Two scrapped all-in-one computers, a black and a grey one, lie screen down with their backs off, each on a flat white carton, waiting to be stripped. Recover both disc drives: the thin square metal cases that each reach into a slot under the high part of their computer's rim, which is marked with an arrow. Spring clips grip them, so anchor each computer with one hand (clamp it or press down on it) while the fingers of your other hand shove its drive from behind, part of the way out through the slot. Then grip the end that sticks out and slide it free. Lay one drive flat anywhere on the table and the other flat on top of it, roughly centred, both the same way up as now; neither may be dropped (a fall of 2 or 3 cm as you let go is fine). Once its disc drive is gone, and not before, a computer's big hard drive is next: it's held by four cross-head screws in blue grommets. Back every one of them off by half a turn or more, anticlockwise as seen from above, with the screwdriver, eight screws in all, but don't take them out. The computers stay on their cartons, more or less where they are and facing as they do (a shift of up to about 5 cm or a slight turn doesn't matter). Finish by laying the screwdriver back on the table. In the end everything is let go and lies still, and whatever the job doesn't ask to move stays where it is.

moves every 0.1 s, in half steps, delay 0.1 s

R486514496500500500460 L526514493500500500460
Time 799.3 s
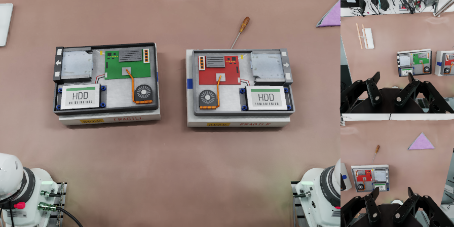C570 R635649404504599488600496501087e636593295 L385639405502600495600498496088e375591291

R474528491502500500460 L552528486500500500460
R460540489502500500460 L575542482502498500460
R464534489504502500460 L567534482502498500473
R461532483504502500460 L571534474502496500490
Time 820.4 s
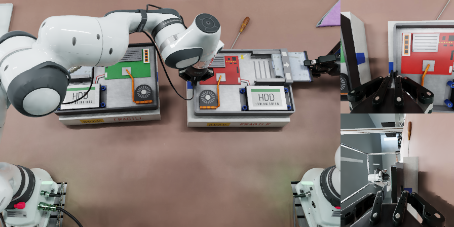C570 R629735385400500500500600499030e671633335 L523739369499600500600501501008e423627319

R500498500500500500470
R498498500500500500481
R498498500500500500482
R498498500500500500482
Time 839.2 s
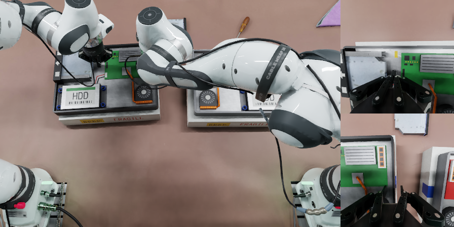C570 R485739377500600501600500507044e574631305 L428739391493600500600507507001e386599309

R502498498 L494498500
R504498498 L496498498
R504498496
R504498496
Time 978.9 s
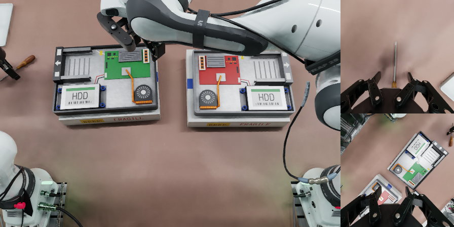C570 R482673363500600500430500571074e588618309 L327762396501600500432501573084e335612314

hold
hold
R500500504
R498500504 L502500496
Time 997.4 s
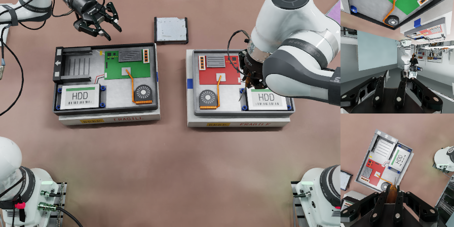C570 R563691344504600499543497410024e644590264 L456679383570504429571501570040e351630339

R554496490504528508490
R538492493504524510490
R520498497504526510490
R506504502504528508490
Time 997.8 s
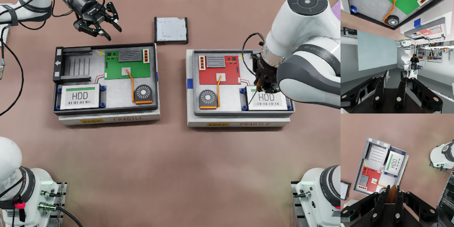C570 R571693342503600499533498405024e648591259 L456679383570504429571501570040e351630339

R496510504502528508490
R490510506502528508490
R488508506502520506490
R486508508502514506490
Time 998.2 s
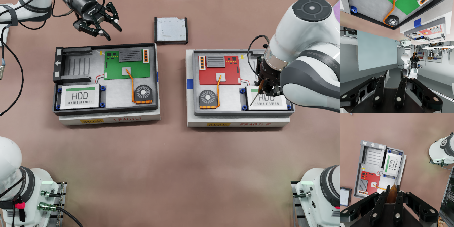C570 R572696342503600499522499403024e649592258 L456679383570504429571500570040e351630339

R486508508502510506490
R484506508502508506490
R484502510500508506490
R482496511500508506490
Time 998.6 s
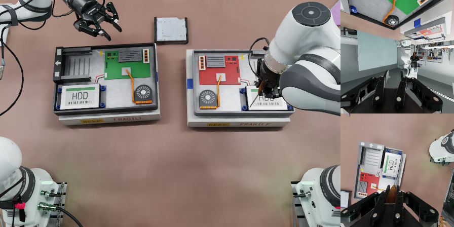C570 R572698341503600500521499402024e649592258 L456679383570504429571500570040e351630339

R482494511500508506490
R482492513500506506490
R482492511500506506490
R486494510500506504490
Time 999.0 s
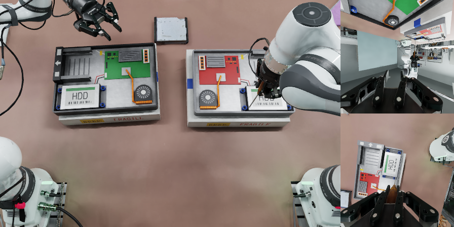C570 R571698342501600500520500402024e648592258 L456679383570504429571500570040e351630339

R488494508
R492496506
R492496506
R496500504
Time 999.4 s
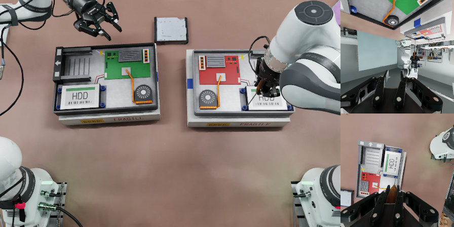C570 R570697342499600500518500402024e648592258 L456679383570504429571500570040e351630339

hold
hold
hold
hold
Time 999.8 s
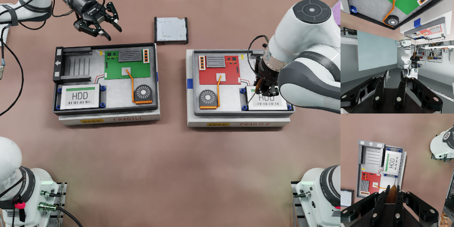C570 R570698343500600500518500402024e647591259 L456679383570504429571500570040e351630339

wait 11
R498504498
R494508500
R494510500
R494514500
R494518500
R494520500
R494522500
R494524500
R494528500
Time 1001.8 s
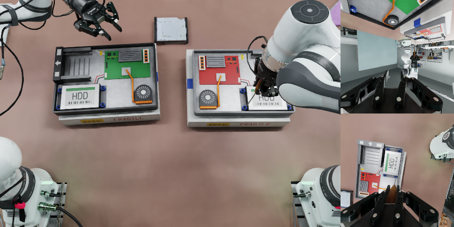C570 R570698343501600499518499402024e647591259 L457679383570504429571500570040e351630339

R494524502
R492522502
R492518504
R492516504
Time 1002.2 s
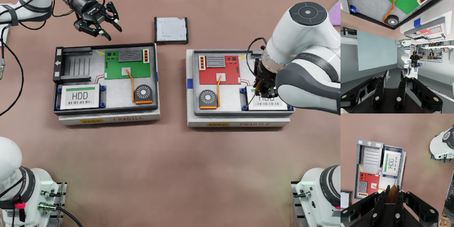C570 R570700342501600499518499402024e646591260 L457679383570504429571500570040e351630339

R492516504
R492516504
R494514502
R496510500
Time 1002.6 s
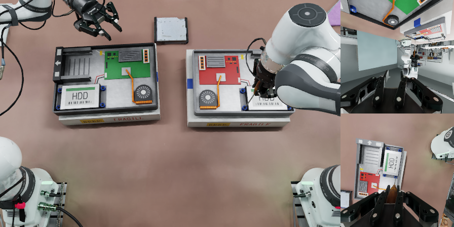C570 R569701343500600500518500402024e646591260 L457679383570504429571500570040e351630339

R498504500
hold
hold
hold
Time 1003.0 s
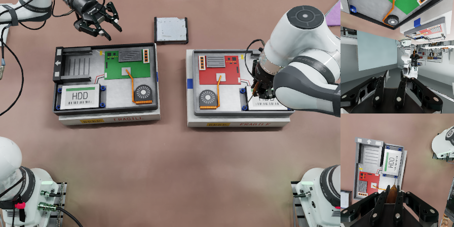C570 R569702343500600500518500402024e645591261 L457679383570504429571500570040e351630339

hold
R502504502
R504518498
R506532496500500498490
R508548492498500496490
R510556490496500494490
R510562490496500494490e477494525
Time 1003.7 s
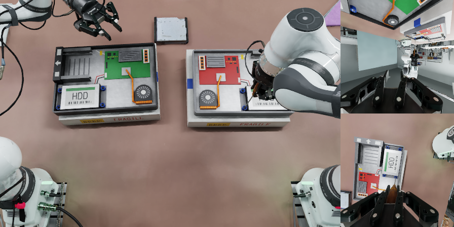C570 R569703343500600500518500402024e645591261 L457679383570504429571500570040e351630339

R514574488494498494490
R518582485492498492490
R521586481492498492490
R523588479490498490490
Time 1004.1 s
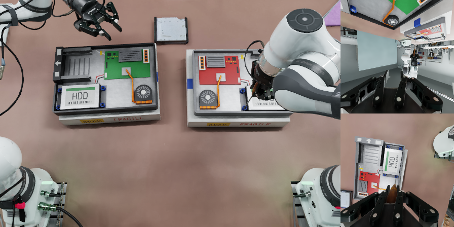C570 R568703343499600501518501402024e645591261 L457679383570504429571500570040e351630339

R527586483490486490490
R532584489490472490490
R534582489490468490490
R534580491490428490490
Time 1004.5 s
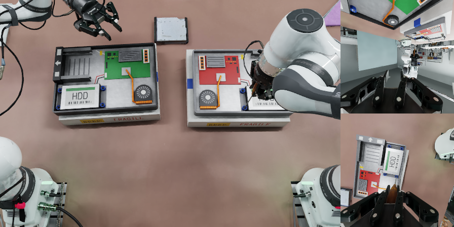C570 R568703343499600501525501403024e645591261 L457679383570504429571500570040e351630339

R534576491488388492490
R534574491488358492490
R534572493490344492490
R534570493494336492490
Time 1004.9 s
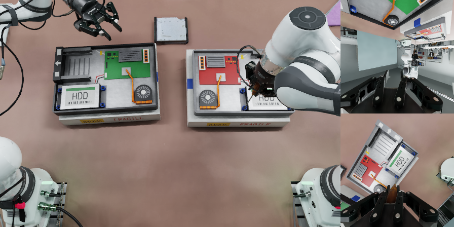C570 R569703343497600499575501434024e647591262 L457679383570504429571500570040e351630339

R532566493496332492490
R532562491496330492490
R530560491496330492490
R530556489496328492490e493498536
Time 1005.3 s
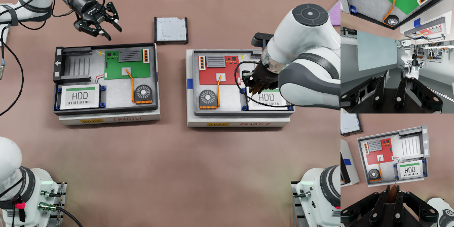C570 R570703344497600498600503508024e650591266 L456679383570504429571500570040e351630339

R528556487496328492490e493498534
R528554485496326492490
R530554485496322492490
R530554487496320492490
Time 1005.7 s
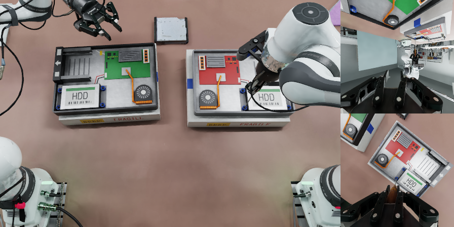C570 R570703344497600498563503577024e652591268 L456679383570504429571500570040e351630339

R532554487496320490490
R536554485496320490490
R538554485496318490490
R540552487496320490490
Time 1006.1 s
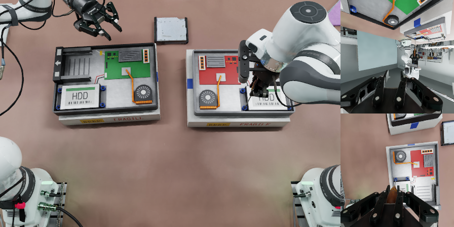C570 R568703345496600498485502599024e654591272 L456679383570504429571500570040e351630339

R542552487498320490490
R542550491498320492490
R542550493500320492490e509504530
R540550495500370492490e501502522
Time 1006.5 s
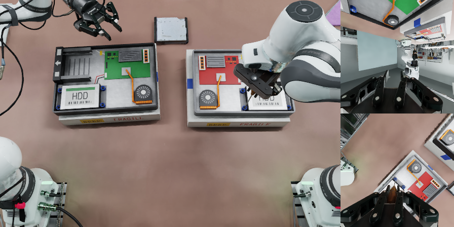C570 R568703344498600496416500555024e656592275 L456679383570504429571500570040e351630339

R538548497500418490490
R536548497500456490490
R534548497500476488490
R500500500500500500490
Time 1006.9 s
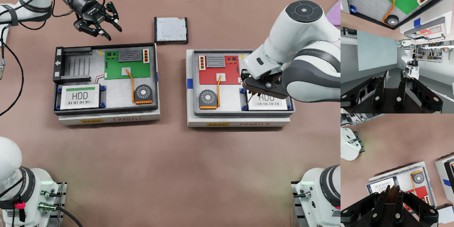C570 R569703344498600496404499527024e657592276 L456679383570504429571500570040e351630339

R500500500500500500490
R500498500
hold
hold
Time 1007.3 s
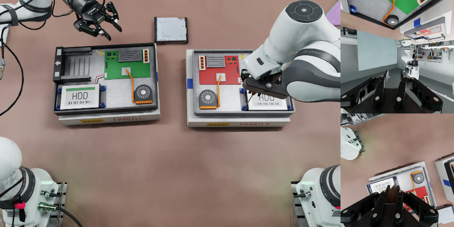C570 R569703344498600496404499527024e658592276 L457679383570504429571500570040e351630339

Re502500500
Re502500500
hold
R500456500504498498490
R500414500508498496490
R502406500508498496490
R506414496506498496490
R512446494504548496490
R516472494502596496490
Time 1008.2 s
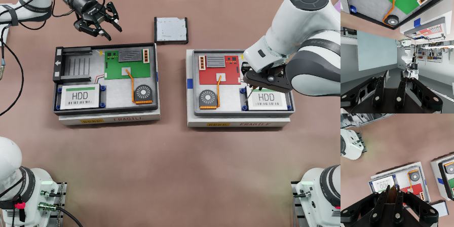C570 R567692345498600499405499531024e659593274 L457679383570504429571500570040e351630339

R516488494502632496490
R516494494500646496490
R514498492498654498490
R512502492498656498490
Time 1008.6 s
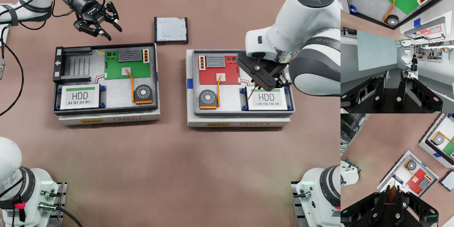C570 R568689345499600501449499586024e659593270 L457679383570504429571500570040e351630339

R510506494496658498490
R508508496498658498490
R506510498498658500490
R504512500498658500490e455494455
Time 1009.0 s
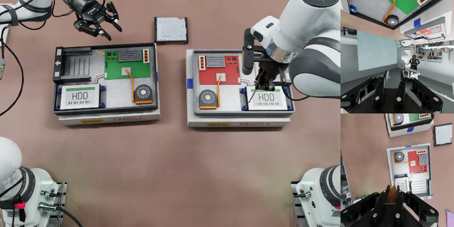C570 R569688344500600501530500595024e656592265 L457679383570504429571500570040e351630339

R505514530498624500490e443490478
R508516562498590498490
R508516568498556498490
R502514576496544498490
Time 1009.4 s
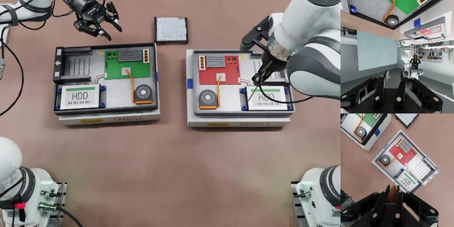C570 R571689348499600502575499566024e651591262 L457679383570504429571500570040e351630339

R496512572496536498490
R494510568496534500490
R496510560496528500490
R495510540496566500490
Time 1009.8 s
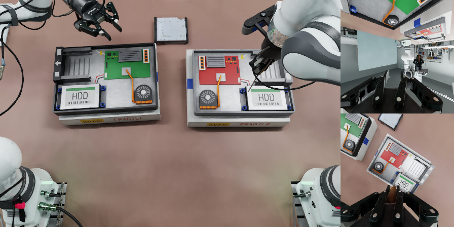C570 R572690357500600502585499552024e645590265 L457679383570504429571500570040e351630339

R495508524496606500490
R494506512496638500490
R494506506498646500490
R494506506498610500490
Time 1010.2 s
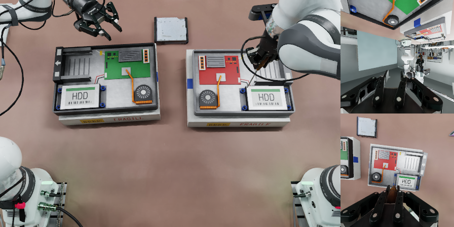C570 R572690360500600501600500496024e642590267 L457679383570504429571500570040e351630339

R496506506498614500490
R496506506498626502490
R496506506498646502490
R496506504498648502490
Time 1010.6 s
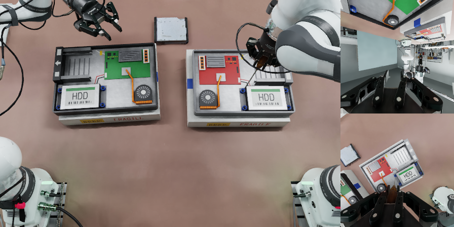C570 R571690360500600501578501437024e640590265 L457679383570504429571500570040e351630339

R496506504498610502490
R498506504496610502490
R498506504496618502490
R498516504496592500490
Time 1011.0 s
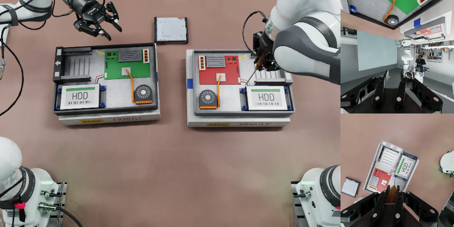C570 R571690360500600502526502403024e638590264 L457679383570504429571500570040e351630339

R498524504496554500490
R496528502496524500490
R498532502496510500490
R498534502496506500490
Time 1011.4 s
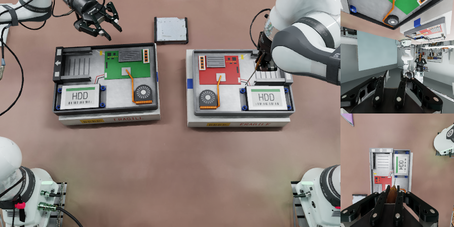C570 R571692360500600501504501400024e637590264 L457679383570504429571500570040e351630339

R498536500
R498536500
R498532500
R498526500
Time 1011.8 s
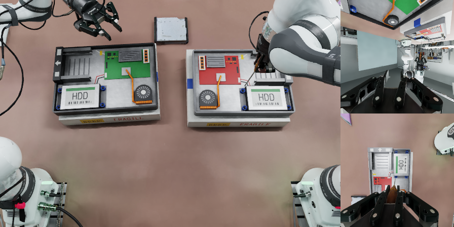C570 R571695360500600501503501400024e636590266 L457679383570504429571500570040e351630339

R498518500
R498514500
R500514500
R500512500
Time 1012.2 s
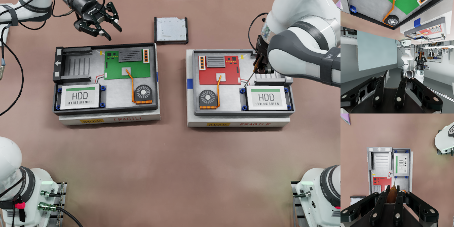C570 R571696360500600500503500400024e635590266 L457679383570504429571500570040e351630339

R500510500
R500506500
hold
hold
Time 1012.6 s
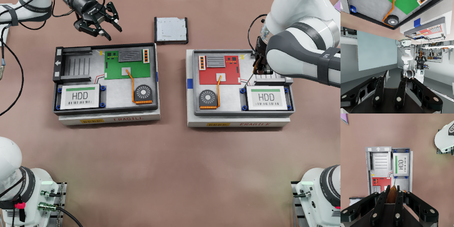C570 R571697361500600500502500400024e635590267 L457679383570504429571500570040e351630339

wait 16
R500504500
R500510500
R502510500
R502514498
R502518498
R502520498
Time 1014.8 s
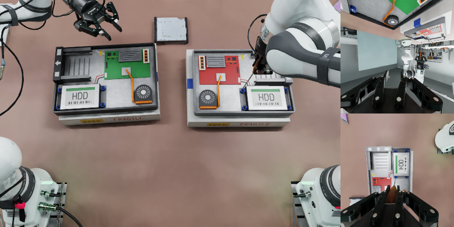C570 R570698361500600500502500400023e634590267 L457679383570504429571500570040e351630339

R502520498
R502522498
R502524498
R500522498
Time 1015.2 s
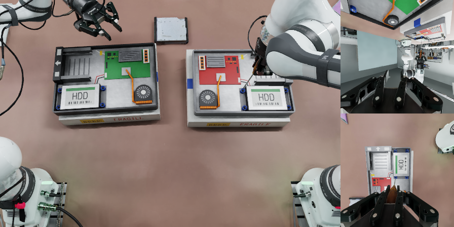C570 R571699361500600500502500400023e634590267 L457679383570504429571500570040e351630339

R500518498
R500516500
R498514500
R498514500
R498514500
R498512500
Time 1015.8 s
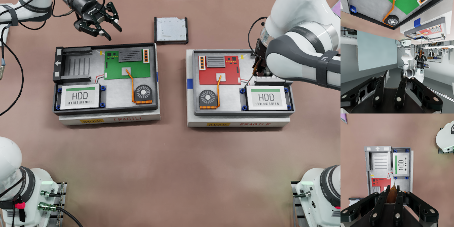C570 R571700360500600500502500400023e634590267 L457679383570504429571500570040e351630339

R498510500
R498506502
hold
hold
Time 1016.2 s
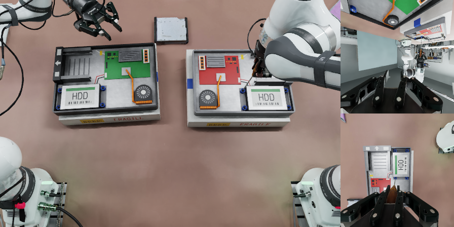C570 R571702360500600500502500400023e634590268 L457679383570504429571500570040e351630339

hold
R498496500
R498496500
R498496500
R498496500
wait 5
R504502500
R504506500
R506518498
R508530496498500498490
R510544492
